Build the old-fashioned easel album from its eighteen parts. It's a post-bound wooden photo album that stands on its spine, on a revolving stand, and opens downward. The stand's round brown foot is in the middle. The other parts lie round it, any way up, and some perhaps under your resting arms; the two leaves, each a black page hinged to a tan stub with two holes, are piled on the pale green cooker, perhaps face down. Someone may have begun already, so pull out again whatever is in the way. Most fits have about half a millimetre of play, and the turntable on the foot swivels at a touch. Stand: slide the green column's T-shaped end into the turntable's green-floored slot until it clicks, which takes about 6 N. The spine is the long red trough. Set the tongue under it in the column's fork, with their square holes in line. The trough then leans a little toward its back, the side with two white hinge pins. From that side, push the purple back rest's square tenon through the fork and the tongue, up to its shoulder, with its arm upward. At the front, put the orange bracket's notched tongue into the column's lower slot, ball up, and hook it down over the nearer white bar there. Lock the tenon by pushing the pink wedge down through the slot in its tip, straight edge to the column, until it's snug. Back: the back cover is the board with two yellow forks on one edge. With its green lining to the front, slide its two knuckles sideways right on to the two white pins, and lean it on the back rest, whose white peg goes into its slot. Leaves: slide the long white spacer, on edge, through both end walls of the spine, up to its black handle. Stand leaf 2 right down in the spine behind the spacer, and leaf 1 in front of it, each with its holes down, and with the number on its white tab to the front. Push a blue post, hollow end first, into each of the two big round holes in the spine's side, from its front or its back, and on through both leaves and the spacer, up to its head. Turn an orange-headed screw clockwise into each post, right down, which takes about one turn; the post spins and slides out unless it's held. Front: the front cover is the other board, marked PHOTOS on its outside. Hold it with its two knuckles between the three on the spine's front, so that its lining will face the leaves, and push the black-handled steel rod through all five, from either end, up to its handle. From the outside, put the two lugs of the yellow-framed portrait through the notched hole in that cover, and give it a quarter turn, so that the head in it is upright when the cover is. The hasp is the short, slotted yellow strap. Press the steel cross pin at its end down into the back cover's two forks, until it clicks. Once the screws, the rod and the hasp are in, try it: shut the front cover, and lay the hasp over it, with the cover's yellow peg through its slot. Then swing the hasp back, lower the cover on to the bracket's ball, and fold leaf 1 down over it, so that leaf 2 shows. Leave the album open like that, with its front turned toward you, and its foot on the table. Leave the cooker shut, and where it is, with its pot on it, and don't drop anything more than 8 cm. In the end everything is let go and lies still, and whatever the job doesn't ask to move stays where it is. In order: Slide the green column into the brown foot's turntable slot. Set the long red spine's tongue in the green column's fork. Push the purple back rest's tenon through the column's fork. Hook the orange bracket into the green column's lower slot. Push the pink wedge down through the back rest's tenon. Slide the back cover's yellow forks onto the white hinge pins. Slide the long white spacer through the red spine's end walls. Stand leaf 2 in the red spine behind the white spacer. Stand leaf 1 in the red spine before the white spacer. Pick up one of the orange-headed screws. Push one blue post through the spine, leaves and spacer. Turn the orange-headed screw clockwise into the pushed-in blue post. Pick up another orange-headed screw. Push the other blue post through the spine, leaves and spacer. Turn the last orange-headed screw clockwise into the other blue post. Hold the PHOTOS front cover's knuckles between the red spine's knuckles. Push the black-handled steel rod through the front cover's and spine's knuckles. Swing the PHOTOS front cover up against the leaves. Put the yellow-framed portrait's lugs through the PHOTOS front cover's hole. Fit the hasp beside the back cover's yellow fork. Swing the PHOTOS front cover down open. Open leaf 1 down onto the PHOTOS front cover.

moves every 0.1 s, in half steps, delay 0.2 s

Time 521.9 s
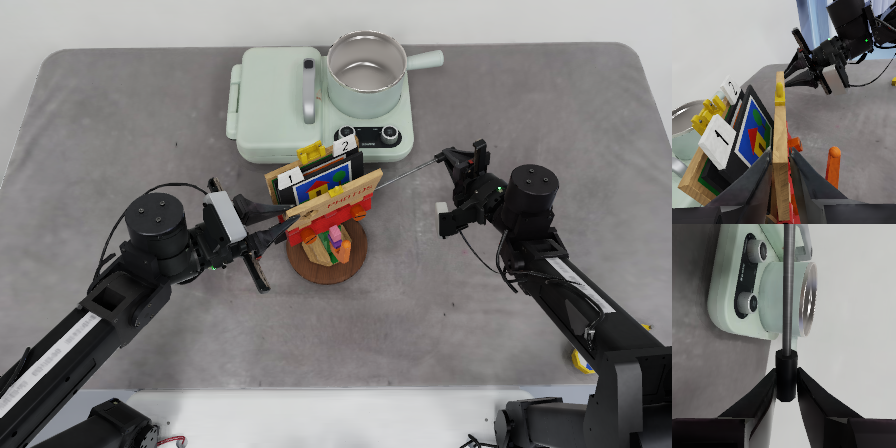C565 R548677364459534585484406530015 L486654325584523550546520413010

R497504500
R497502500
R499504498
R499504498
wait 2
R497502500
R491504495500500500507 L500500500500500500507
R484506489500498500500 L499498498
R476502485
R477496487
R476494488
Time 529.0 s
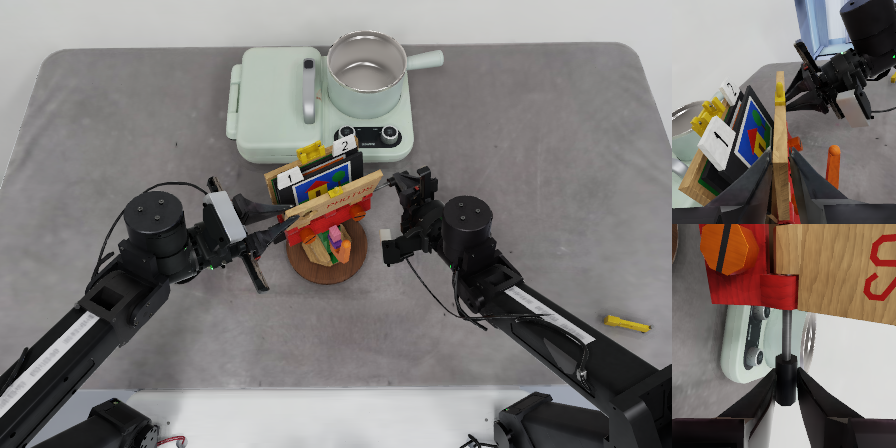C565 R527677352460535585486406532015 L486653325584524549545521413010

R478502491
R481502492 L497500502
R488500494 L498502501
R491500495
R494502495 L502500499
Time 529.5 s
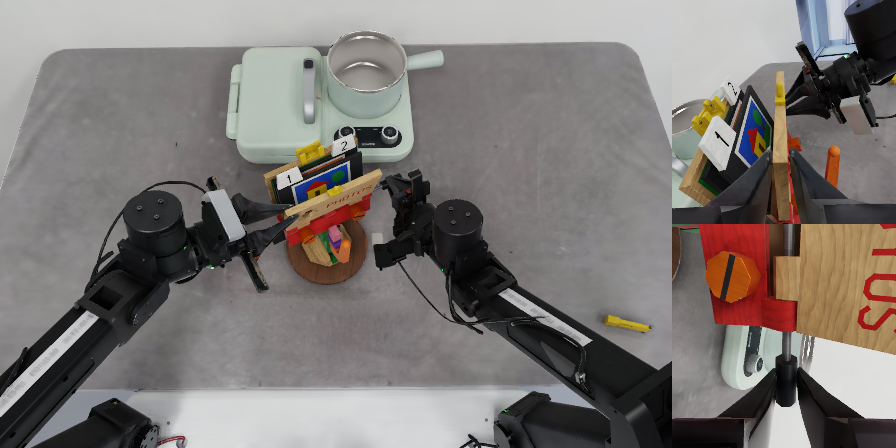C565 R523677350460535585485406532015 L486653325584524549545520413010

R494502495
R492502493 L502498499
R494504495
R493504498 L498498501
R493504500
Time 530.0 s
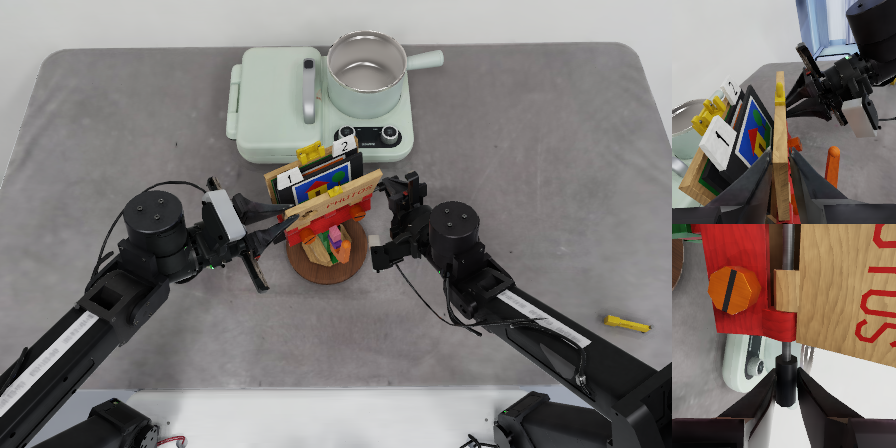C565 R522677349459535584485406532015 L486653325584524549545520413010

R494502499 L498500501
R496502498 L500500500
R496502498
R496502498
R496502498
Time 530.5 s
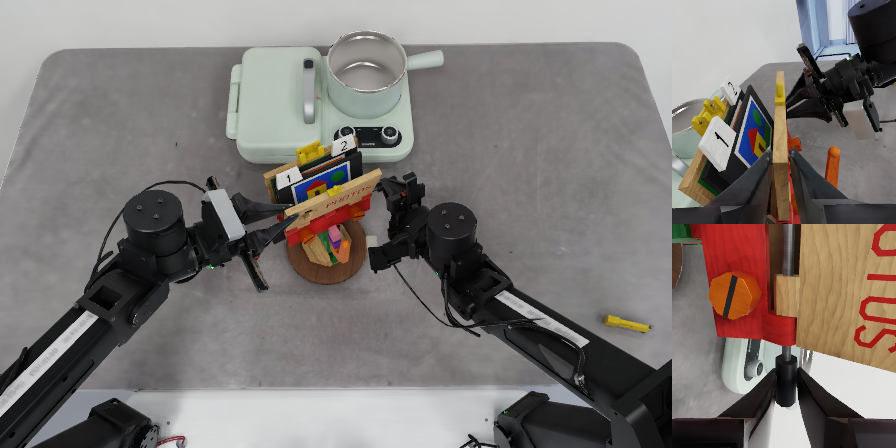C565 R522677349459535585485406532015 L486653325584524549545520413010

R496504498
R496504498
R496502498
R496502498
R499504498
R499502498
R497502500
R497502500
R499502498
hold
R492502496
R487502493
R487502493
R484500492
R480500490497492500500
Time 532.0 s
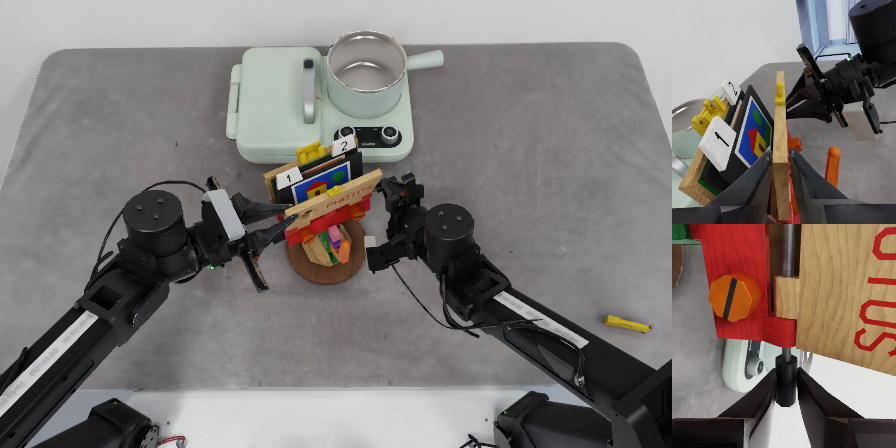C565 R522677349462535585485406532015 L486653325584524549545520413010

R477502490497492500500
R476502488498490501500
R476500488498490501500
R476500488498490501500
R476502488498490501500
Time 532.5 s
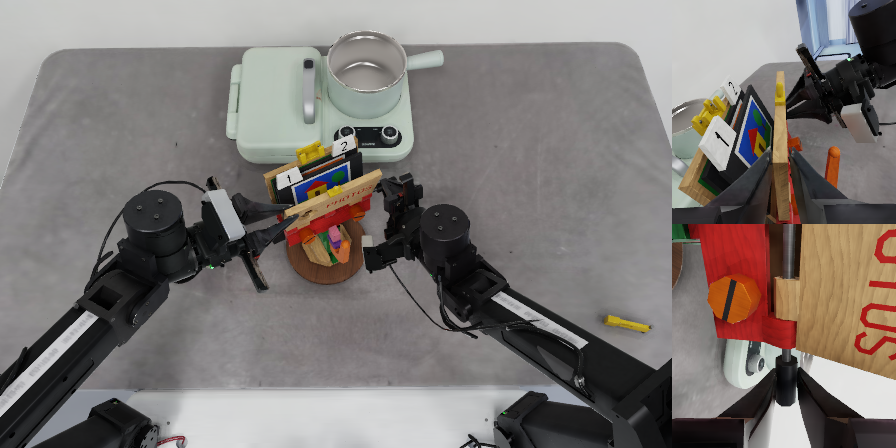C565 R522677349464536586485407533015 L486653325584525549545519413010

R476500488498488504500
R474500490498488504500
R474500490498488504500
R474500490498488504500
R474500490498486504500
R476500488500486503500
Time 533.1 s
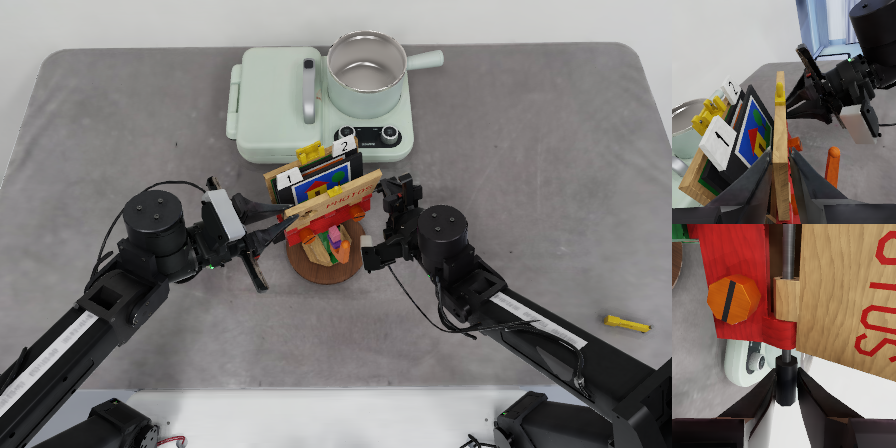C565 R522677349465536587485407533015 L486653325584525549545519413010

R474500490500486503500
R474500490500486503500
R474500490498486504500
R474500490498486504500
R476500488500486503500
R476500488500486503500
R475500491498486504500 L498500501
R474502492498486504500 L497502502502502499500
R474500492498486504500 L497502502
R474500490500486503500 L499502498
R484500492498492501500
R494500495 L499502496
R496502498 L500500497
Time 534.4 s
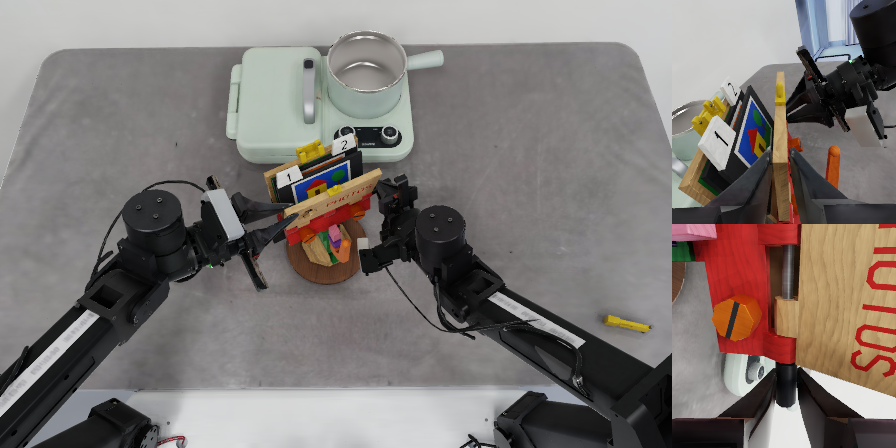C565 R519677348461536585485407532015 L486653325584524549545520413010

R496504498 L500498497
R496502501
R496502501 L500498500
R496502501 L498500501
R497500500
R496500498 L499500498
R496502498
R496502498
hold
R496502498
R496502498
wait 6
R500500500500498500514
R503502500500500500512
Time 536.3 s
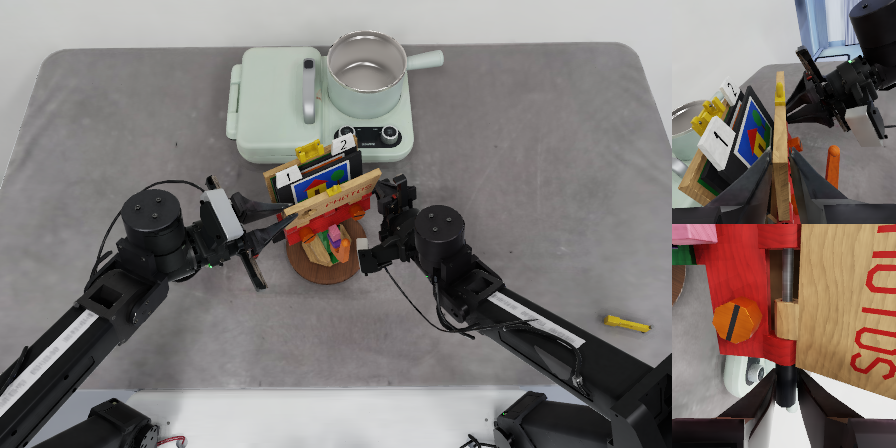C565 R519677348461536585485407533015 L486653325584524549545520413010

R512498506502506499506
R512492509504506499500
R512492509504506499500
R512492509504506499500
R512492509504506499500
R512492509504506499500
R510492507504506499500
R510492507503506500500
R510492507503506500500
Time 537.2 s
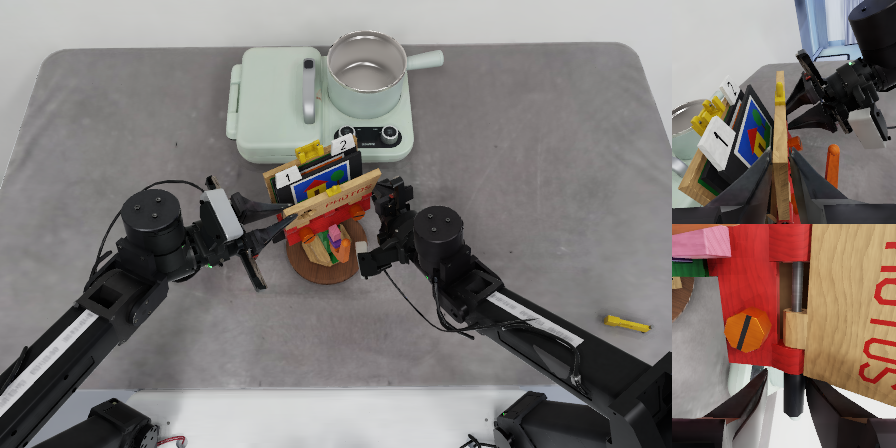C565 R517678347458537583484407533027 L486653325584524549545520413010

R510492507503506500500
R509494505503506500500
R509492505503506500500
R510492507503506500500
R510494507503506500500
R509492505503506500500
R509492505503506500500
R527484492503506500500
R541474478503506500500
R543464451500508507500
R537458434497512515500
R515474431488520540500
R498494436479530561500
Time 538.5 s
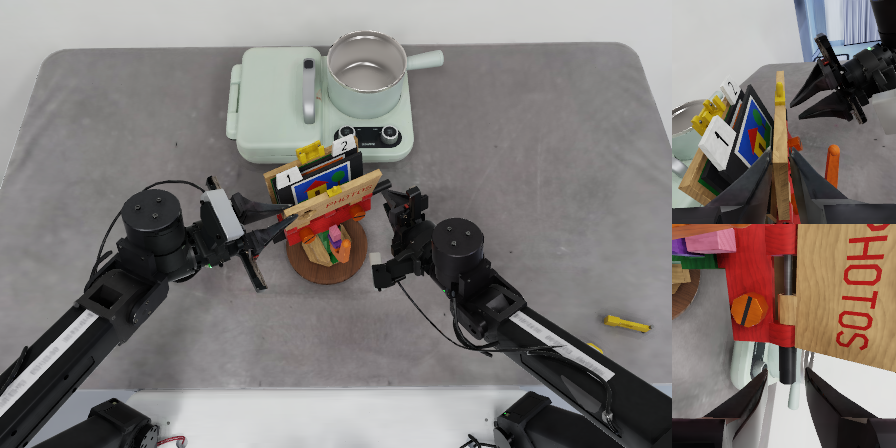C565 R522673337456536583488407534026 L486653325584524548545520413010

R489508446475532572500
R487504454477534578500
R483502465477534581500
R482504473476534584500
R481506482476532584500
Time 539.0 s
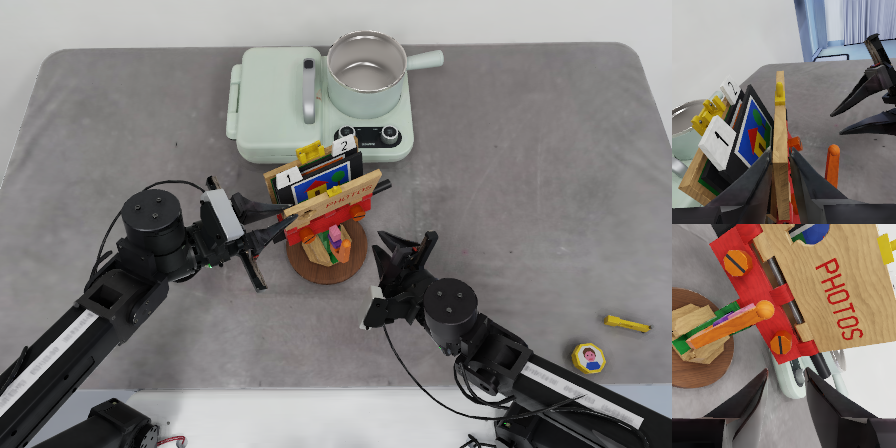C565 R515677321454531583538423550026 L486653325584524548545520413010

R479508489476530584500
R479506499477526581500
R479504506479524577500
R484500515482522569500
R487500520485518559500
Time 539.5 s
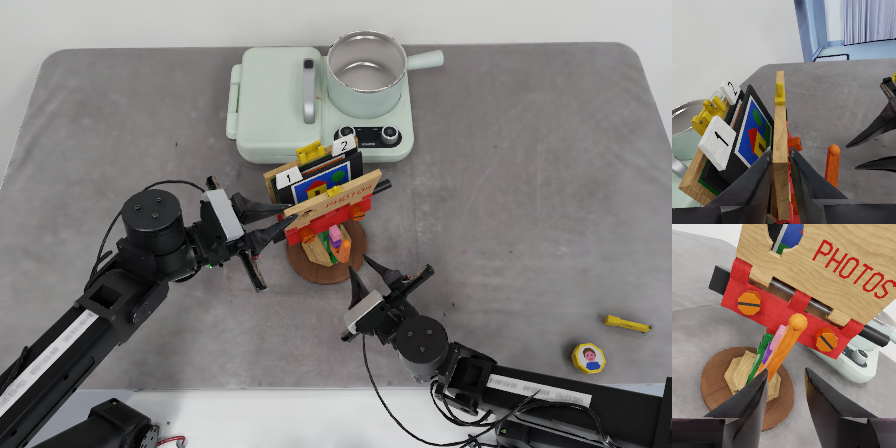C565 R507684317452523585579469553026 L486653325584524548545520413010

R495496519490516546500
R498494517494512535500
R504490515499510521500
R509486511501508512500
R510486510502508506500
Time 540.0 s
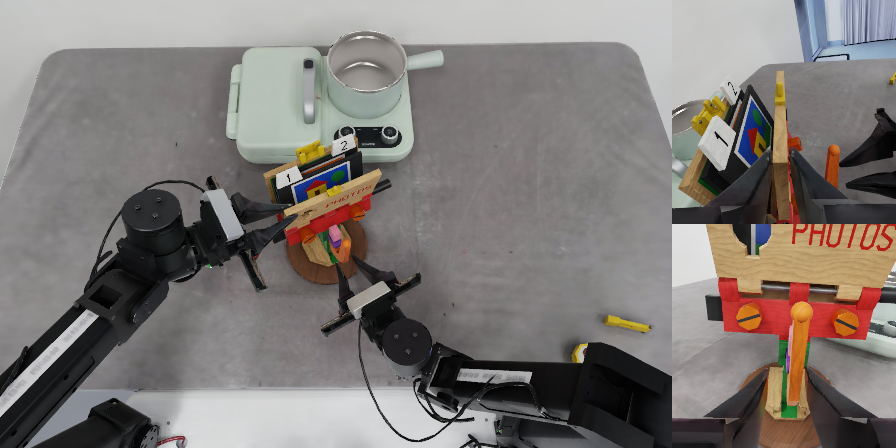C565 R502686319452518586587499549026 L486653325584524548545520413010

R509490508501508504500
R509488508501508504500
R509490508502508503500
R512488509502508503500
R512488509502508503500
